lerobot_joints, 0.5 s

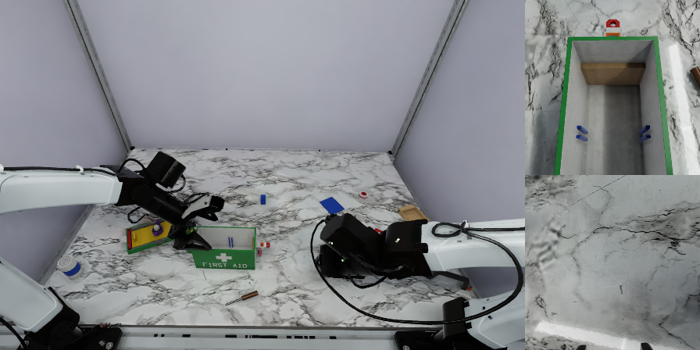R joints 65 74 36 -24 16 59, 169 -157 69, 45 31 -84, 10 -95 -29, 28. L joints -33 87 52 -27 37 49, 228 128 111, -1 -71 -71, -100 2 -1, 87. Camera -175 -1 643, 76 0 -65, 1 -100 1
{"right_j1.pos": 64.8, "right_j2.pos": 73.9, "right_j3.pos": 36.4, "right_j4.pos": -23.6, "right_j5.pos": 15.5, "right_j6.pos": 58.8, "right_grip.pos": 29, "left_j1.pos": -33.1, "left_j2.pos": 87.0, "left_j3.pos": 51.9, "left_j4.pos": -26.9, "left_j5.pos": 36.9, "left_j6.pos": 48.6, "left_grip.pos": 92}

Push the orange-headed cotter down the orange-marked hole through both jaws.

{"right_j1.pos": 63.7, "right_j2.pos": 80.1, "right_j3.pos": 45.6, "right_j4.pos": -47.6, "right_j5.pos": 17.1, "right_j6.pos": 79.4, "right_grip.pos": 29, "left_j1.pos": -33.1, "left_j2.pos": 87.0, "left_j3.pos": 51.6, "left_j4.pos": -26.9, "left_j5.pos": 36.9, "left_j6.pos": 48.6, "left_grip.pos": 92}
